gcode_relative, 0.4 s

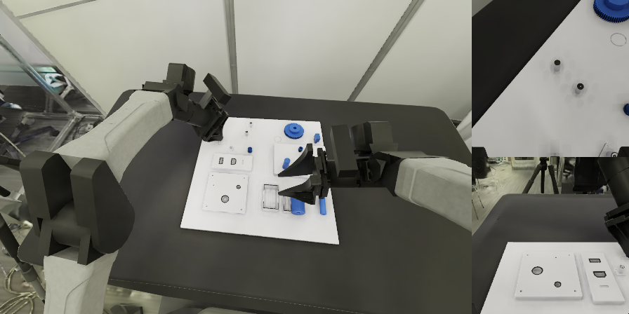R 396 -64 82, 3 97 -24, 100 -3 0, 44. L 579 125 30, 38 -56 -74, -84 -55 -1, 34. Camera 191 13 515, 54 8 -84, 8 -100 -4

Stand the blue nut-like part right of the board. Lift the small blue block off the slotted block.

T1 G91 G1 X0.0 Y0.0 Z0.0 A0.0 B0.0 C0.0 S43.8
T2 G91 G1 X0.1 Y-1.6 Z1.5 A-0.1 B0.0 C-0.3 S20.4
